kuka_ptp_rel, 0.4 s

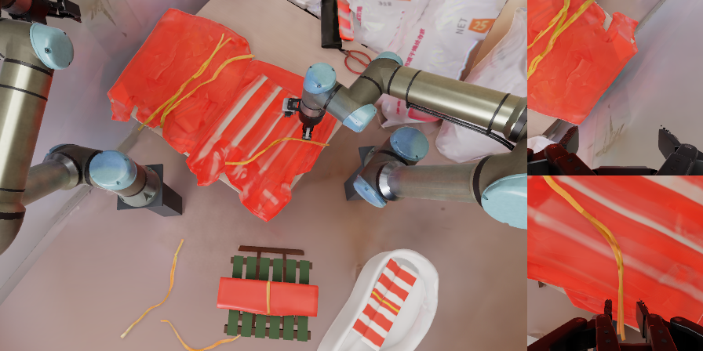R joints 134 -114 138 -114 -90 150, 108 -158 550, 0 -1 -100, 97 -25 0, 30. L joints 73 -127 113 -104 -82 -16, 373 511 830, 47 0 -88, -1 100 -1, 87. Camera -316 18 1514, 28 -2 -96, -9 -100 -1

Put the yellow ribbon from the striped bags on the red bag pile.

R: PTP_REL {A1 0.50, A2 4.68, A3 2.93, A4 -7.44, A5 0.46, A6 2.72}
R: GRIP(30.1)
